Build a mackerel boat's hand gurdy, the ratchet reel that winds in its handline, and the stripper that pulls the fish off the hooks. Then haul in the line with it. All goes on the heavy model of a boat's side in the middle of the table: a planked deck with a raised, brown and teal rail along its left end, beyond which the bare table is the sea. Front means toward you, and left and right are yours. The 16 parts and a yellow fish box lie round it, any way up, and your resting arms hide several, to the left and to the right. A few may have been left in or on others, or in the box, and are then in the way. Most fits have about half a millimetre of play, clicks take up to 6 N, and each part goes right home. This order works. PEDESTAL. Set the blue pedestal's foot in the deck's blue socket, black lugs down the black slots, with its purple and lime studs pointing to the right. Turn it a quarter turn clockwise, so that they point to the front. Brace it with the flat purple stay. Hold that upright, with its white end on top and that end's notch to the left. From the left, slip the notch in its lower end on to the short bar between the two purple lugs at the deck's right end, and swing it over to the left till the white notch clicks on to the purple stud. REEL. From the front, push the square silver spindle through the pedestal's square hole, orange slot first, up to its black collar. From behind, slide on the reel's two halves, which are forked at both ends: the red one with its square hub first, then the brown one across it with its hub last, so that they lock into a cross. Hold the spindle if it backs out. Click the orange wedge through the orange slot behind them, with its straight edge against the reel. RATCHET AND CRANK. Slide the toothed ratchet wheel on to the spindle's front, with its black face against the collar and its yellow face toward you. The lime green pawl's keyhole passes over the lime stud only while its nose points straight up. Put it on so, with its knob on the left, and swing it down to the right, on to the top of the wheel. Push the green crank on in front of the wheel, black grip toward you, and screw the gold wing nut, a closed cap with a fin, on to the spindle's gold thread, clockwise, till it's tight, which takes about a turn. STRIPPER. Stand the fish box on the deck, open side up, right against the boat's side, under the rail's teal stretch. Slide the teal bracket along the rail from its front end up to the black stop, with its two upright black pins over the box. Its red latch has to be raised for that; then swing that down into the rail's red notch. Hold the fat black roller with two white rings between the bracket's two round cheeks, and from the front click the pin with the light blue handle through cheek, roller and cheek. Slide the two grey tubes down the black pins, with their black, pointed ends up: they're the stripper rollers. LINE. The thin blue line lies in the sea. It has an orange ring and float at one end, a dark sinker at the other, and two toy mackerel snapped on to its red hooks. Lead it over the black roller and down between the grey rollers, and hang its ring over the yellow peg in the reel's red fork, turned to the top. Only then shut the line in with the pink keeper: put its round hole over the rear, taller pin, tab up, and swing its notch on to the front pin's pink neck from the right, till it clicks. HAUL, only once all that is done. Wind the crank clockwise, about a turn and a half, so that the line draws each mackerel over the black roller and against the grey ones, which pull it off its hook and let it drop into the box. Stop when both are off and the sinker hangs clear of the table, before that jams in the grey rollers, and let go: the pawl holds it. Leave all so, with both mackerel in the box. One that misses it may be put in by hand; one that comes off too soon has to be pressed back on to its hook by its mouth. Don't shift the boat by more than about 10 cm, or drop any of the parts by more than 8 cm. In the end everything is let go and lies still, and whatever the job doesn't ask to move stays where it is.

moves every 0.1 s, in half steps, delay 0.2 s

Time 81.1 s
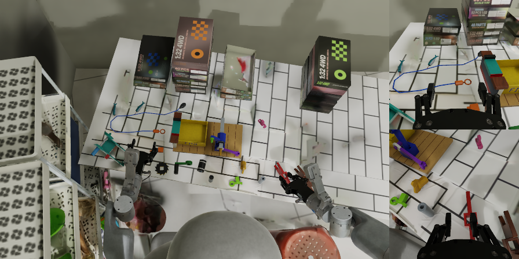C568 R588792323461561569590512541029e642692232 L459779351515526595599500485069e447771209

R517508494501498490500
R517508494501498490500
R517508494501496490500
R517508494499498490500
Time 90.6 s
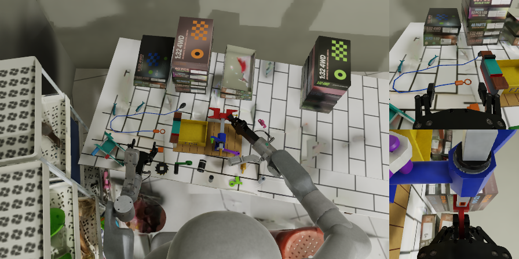C568 R538785381430498572502400500008e612749268 L459779351515526595599500485069e447771209

hold
R498500486
R496498472
R497500466
R499500466
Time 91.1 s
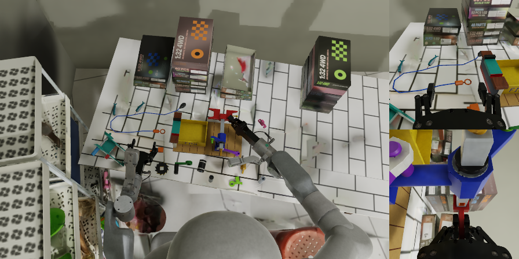C568 R537785379430498572502400500008e614749267 L459779351515526595599500485069e447771209

R500500468
R498500468
R499500480
R500500482500498498493
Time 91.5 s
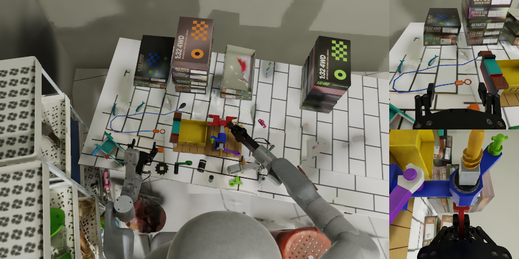C568 R537785372430498572502400500008e617749263 L459779351515526595599500485069e447771209

R500500484
R498500482
R498500484
R498500486
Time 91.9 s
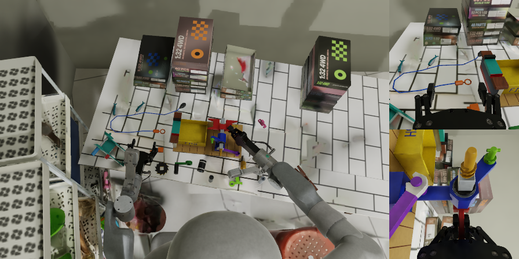C568 R537785369430499571501400500008e619748260 L459779351515526595599500485069e447771209

R500500486
R498500484
R499500490
hold
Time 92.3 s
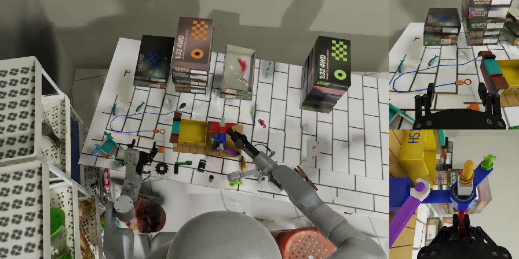C568 R536785366430499571501400500008e620748259 L459779351515526595599500485069e447771209

hold
hold
R500500500502500500514
hold
hold
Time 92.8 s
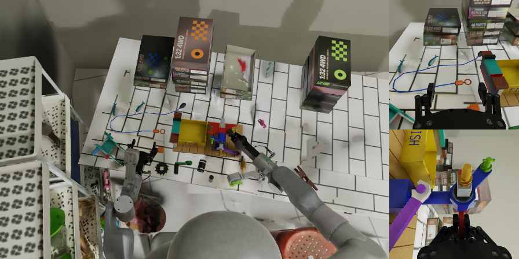C568 R536784365430499571501400500008e621748258 L459779351515526595599500485069e447771209

R500500502500500500492
R500500502500500500490
R500500500500500500493
hold
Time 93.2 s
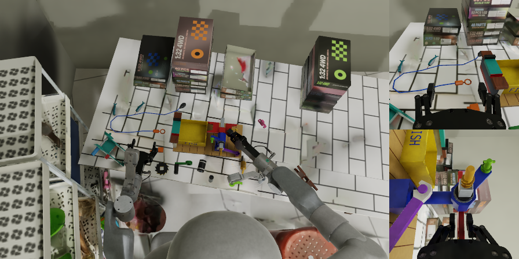C568 R536785365430499571501400499015e621748258 L459779351515526595599500485069e447771209

hold
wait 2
R498496502502502486500
R498492502502504471500
R500486502501502466500
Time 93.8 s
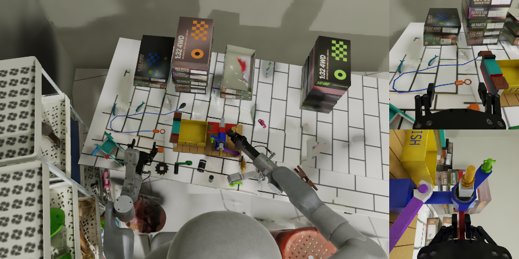C568 R536785365430500571499400499011e621747258 L459779351515526595599500485069e447771209

R500486500499500464500
R500486500499500464500
R498484500499498464500
R496486501497498464500
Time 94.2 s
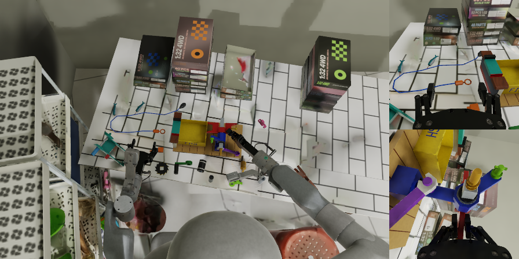C568 R536784365433518572474403500011e625742259 L459779351515526595599500485069e447771209

R496486503497500464500
R496486501497500464500
R496486501497498464500
R494486501499498466500
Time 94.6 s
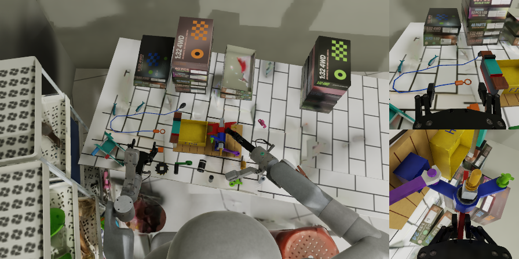C568 R536783365441537571450414503011e627737261 L459779351515526595599500485069e447771209

R492486501499498466500
R490488501497498466500
R488488502497498464500
R486488502497500464500
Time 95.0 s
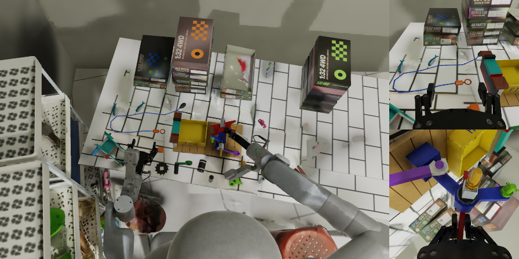C568 R536781365452553570429430505011e626734267 L459779351515526595599500485069e447771209

R486488502497498464500
R486490500497498466500
R488490502497498466500
R486492502497498464500
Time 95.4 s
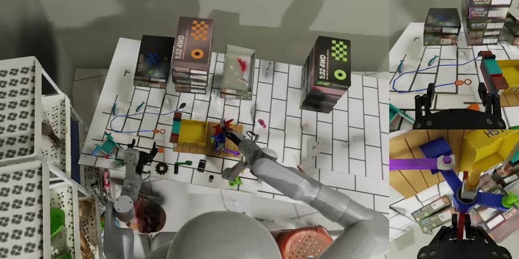C568 R534780366468566568413451507011e621733275 L459779351515526595599500485069e447771209

R488492504499498464500
R484492504497498464500
R486494504497500464500
R486494504497498466500
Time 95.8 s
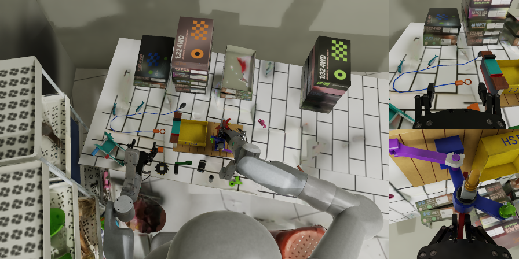C568 R533779365486574566403476507011e612731284 L459779351515526595599500485069e447771209

R486496502497498466500
R488496504497500464500e440398565
R486494504497498462500e427354570
R500482514503498475500
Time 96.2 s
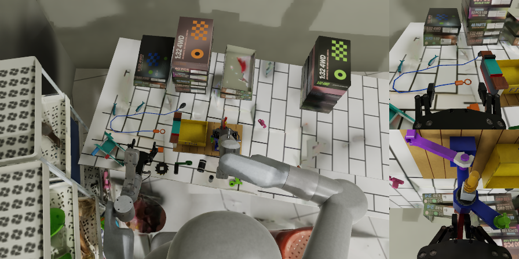C568 R531780365505577563400500508011e602726293 L459779351515526595599500485069e447771209

R500484512505498491500
R503496506
hold
hold
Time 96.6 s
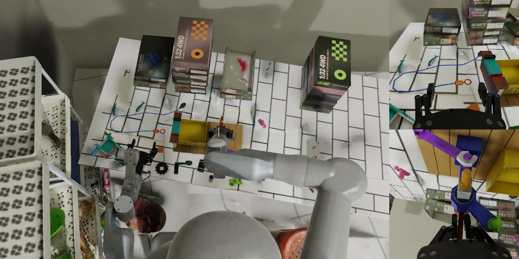C568 R530779366515576563401514507011e594710301 L459779351515526595599500485069e447771209

hold
hold
R500500500500500500511
R500500500500500500511
R500500500500500500508
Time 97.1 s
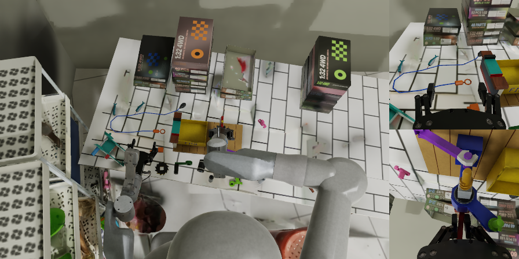C568 R530779366515576563401514507012e594710301 L459779351515526595599500485069e447771209

hold
hold
hold
hold
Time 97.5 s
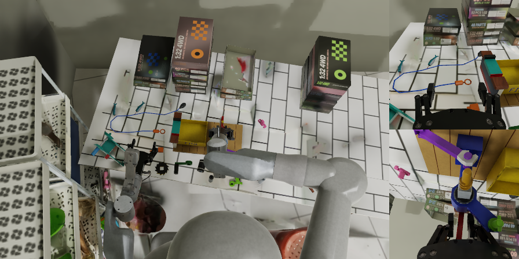C568 R530779366515576563401514507021e594709301 L459779351515526595599500485069e447771209

R495474478
R490450455
R503454459501508510508e508418497
R523472473500516516508e525448489
R541496478497524521506
R543506478495526525500
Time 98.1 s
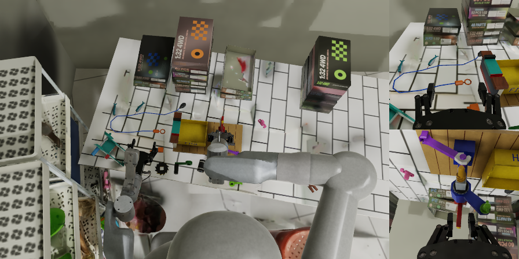C568 R530773359514577562401509511026e595699301 L459779351515526595599500485069e447771209

R545514478494526527500e553488475
R545514478494528529500e551482471
R550508481496528527500
R550510479496528527500
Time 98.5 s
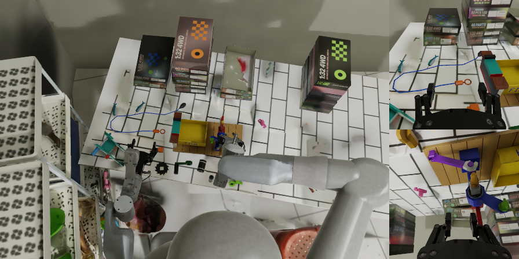C568 R538774354510582557405492529029e605697296 L459779351515526595599500485069e447771209

R547514478494528527500e554500463
R545516476494526527500e551496461
R548510479495528525500
R549512477494528527500
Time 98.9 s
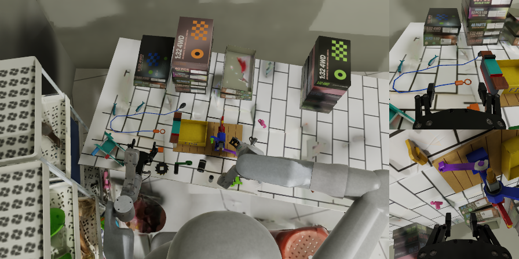C568 R547776350504585552415475547029e615697289 L459779351515526595599500485069e447771209

R545514478494528529500
R547514478494528527500
R547514476494528527500
R547514476496528527500
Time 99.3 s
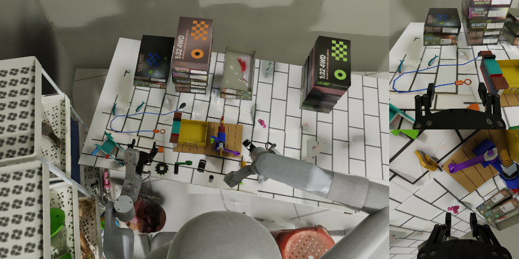C568 R556778347497587549432462563029e626700279 L459779351515526595599500485069e447771209

R547516476494528527500
R547516476494528527500
R547514478494528527500
R547514476494528527500
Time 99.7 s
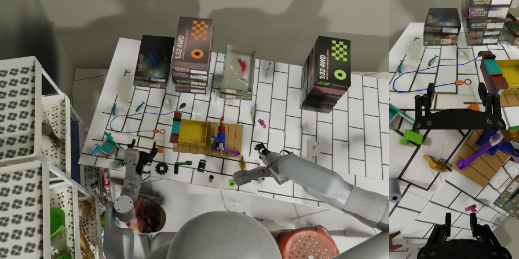C568 R565781342489587547454453576029e634703267 L459779351515526595599500485069e447771209

R547514478494528527500
R547514476494528527500
R547514478494528527500
R549514477493528525500
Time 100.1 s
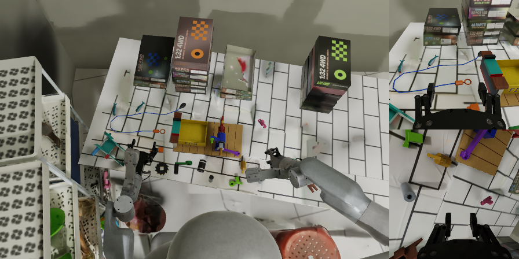C568 R573783338481586547479450584029e640705254 L459779351515526595599500485069e447771209

R551514477495530525500
R549514477496530527500
R549516475494528527500
R551516477493528525500
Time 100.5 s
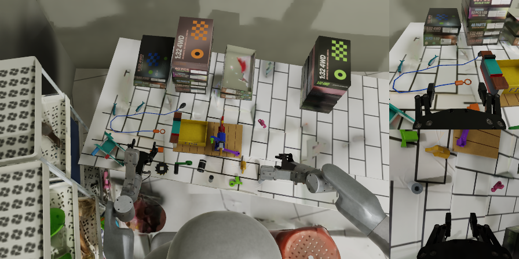C568 R582785334473583548506451587029e642704241 L459779351515526595599500485069e447771209

R551516477493528525500
R549516477493528525500
R551516477493528525500
R551516477494528527500
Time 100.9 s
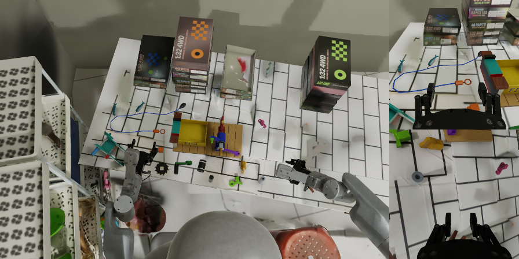C568 R590788330466579551532459585029e643703231 L459779351515526595599500485069e447771209

R551516477494528527500
R551516477493528525500
R549516477493528525500
R549516475493528525500
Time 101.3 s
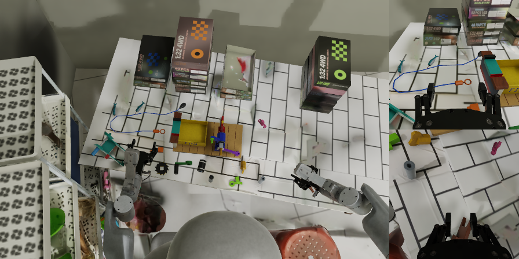C568 R599790327461574555555471578029e642701224 L459779351515526595599500485069e447771209

R545516478493526523500
R540514481495522521500e499486492
R532510484496518517500e499486496
R520510485495510507500
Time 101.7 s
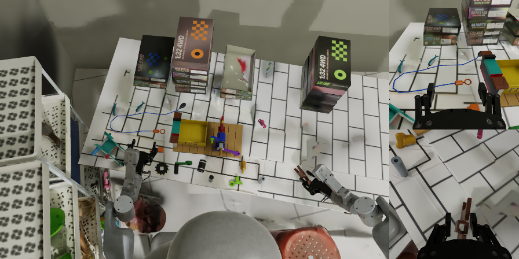C568 R608792323459569560572485568029e642700219 L459779351515526595599500485069e447771209

R515508490497508506500
R515504492497508508500
R519506489497510508500
R515504492497510508500
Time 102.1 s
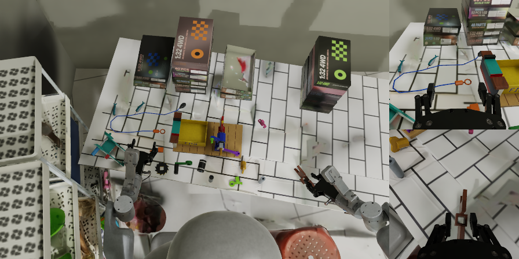C568 R611794321458567562578492562029e642699219 L459779351515526595599500485069e447771209

R515506492497508508500
R515506492499508508500
R513506492499506504500
R507504493
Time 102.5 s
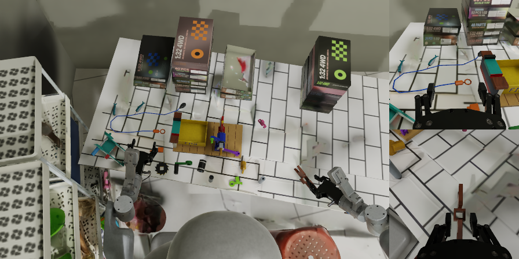C568 R614794320458565563582498557029e641698218 L459779351515526595599500485069e447771209

R503502496
R502500498
hold
R499522496498502502500
R497542496
R497548494
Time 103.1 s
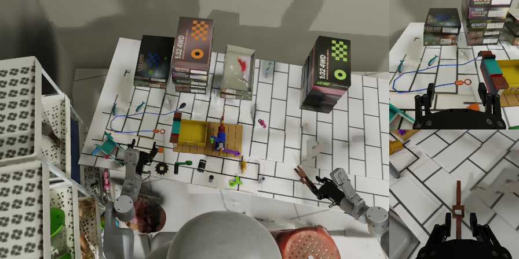C568 R615795320458565564583499556029e641699219 L459779351515526595599500485069e447771209

R497540496
R500522498498500502470
R498508498498500502470
R500502500500500500481
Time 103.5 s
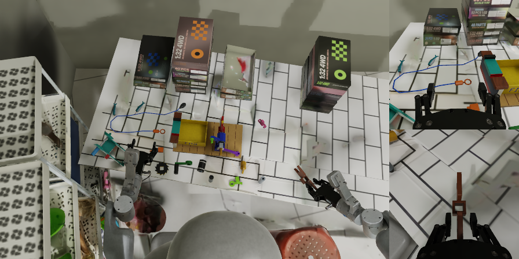C568 R615803319458565564583500555024e642700224 L459779351515526595599500485069e447771209

R500502498500500500493
R498502498500500500493
R498502498500500500493
R499484504
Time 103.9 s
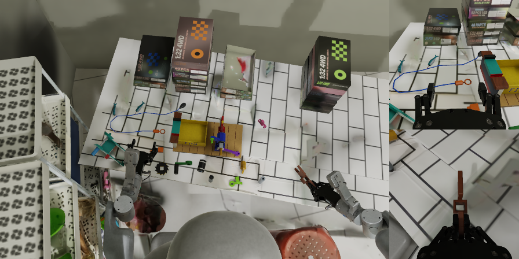C568 R615803319458564564584500555008e642701224 L459779351515526595599500485069e447771209

R499466508
R500452516
R500450518
R500468512
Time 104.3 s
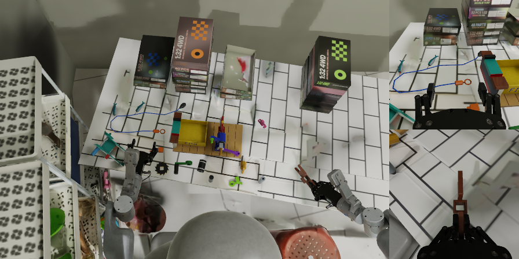C568 R615800320458565563583501555008e642700222 L459779351515526595599500485069e447771209

R501486506
hold
hold
hold
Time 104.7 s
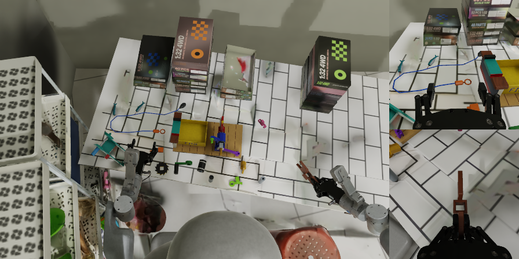C568 R615795321458565564584500555008e642699220 L459779351515526595599500485069e447771209

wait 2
R481488523509494495493 L516502496495502491489
R464478545519490489493 L529502490491506479489
R454474551521488489493 L531498492491506479492
R454474549519488489493 L527498492491506479488e494500503
R453474553521488489493 L533498492491506477489e490500503
R454474551521488489493 L529500490491506481493
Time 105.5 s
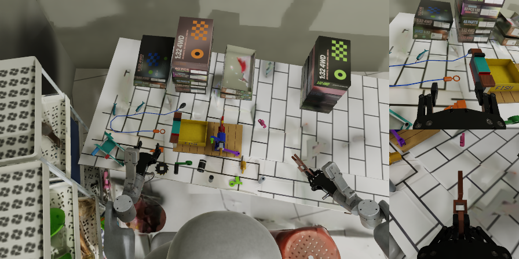C568 R609791329458560568580488559008e642700223 L464780349522530593597486481057e449772209

R473486526511492494493e502504518 L518498496495504491488e488500502
R472484530513492494493 L520498495494504489489
R463482543519490489493 L531500492491506481492
R456478548519488489493 L533500492491506479500
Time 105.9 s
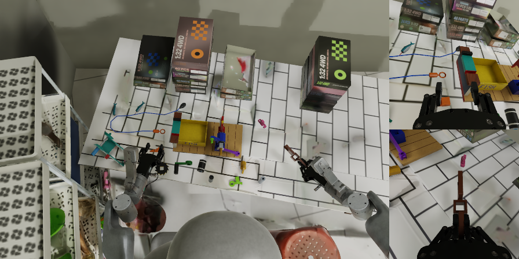C568 R602787337458555572574475562008e643702228 L469780348529532590594473479043e447772210

R454476549519488489493 L529498492491506479489e499502504
R472484530513494494493e499508524 L518498496494504487489e480498505
R470482534513492494493 L518502496494504489492
R467482539515490492493 L525502493492506485500
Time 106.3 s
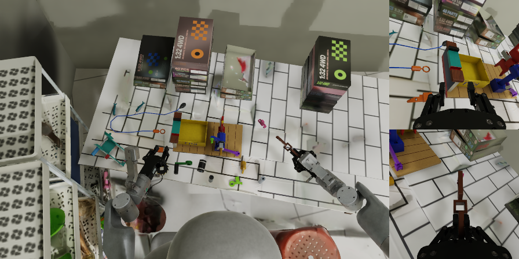C568 R595783346456549576567462563008e643704234 L475781346537533587588459478032e448772211

R456476550521488489493 L533502492489506479489
R474488530513494492493e498508527 L520498495494502487489e488500504
R468486533515492492493 L522498495494504485493e484500502
R468486535517492492493 L523504491492506485500
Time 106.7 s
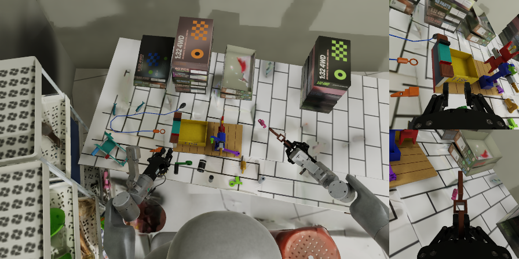C568 R588780353454543578560451563008e642706240 L480781344544533583582448478022e448772211

R453486543521488489493 L531504490491506479500
R473494528513492492493e494510531 L520500495494504485500e492500503
R466494531515490492493 L524500495492504483500
R474494530515492492493 L522502495494506487500
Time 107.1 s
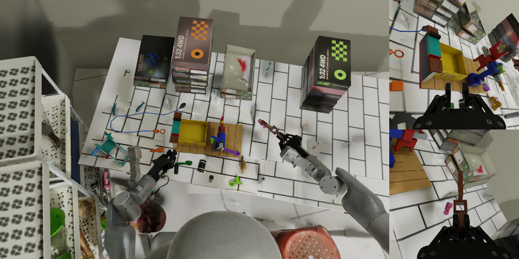C568 R582777359452537580553440560008e641708247 L485781342551532580574437478018e448772212

R456498534519488489493 L533502492491506479500
R475502522513494492493e490512528 L521502493494504485500e488500504
R461504525515492492493 L526500495492504483500e489500506
R473502522513494492493 L519506493492506489500
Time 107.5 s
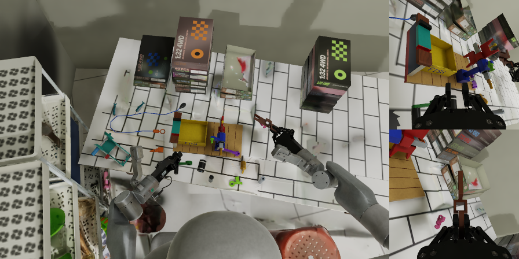C568 R576776365449530580545429555008e639710254 L491781341558529576565427479018e448773213

R457504528517488490493 L531502492491506481500
R474504520513492492493e488512528 L521500493494504485500e492500503
R461508523515490490493 L527500492491506481500
R476508517511494492493 L519504493492504489500
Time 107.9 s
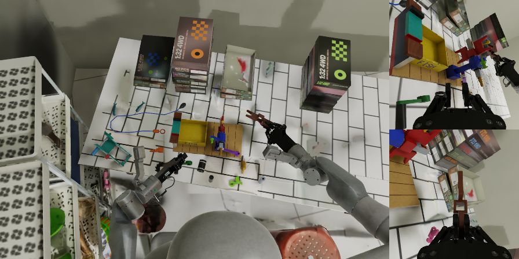C568 R569776370446525580537421549008e637713260 L496782339564526573555419481018e447773213

R460512521517490492493 L529504492491506481500
R449516529526486484493 L543502488488508471500e503502508
R434524531528482482493 L549504487484510468500e501502510
R460518519515490490493e473520536 L529504492490506483500e487500508
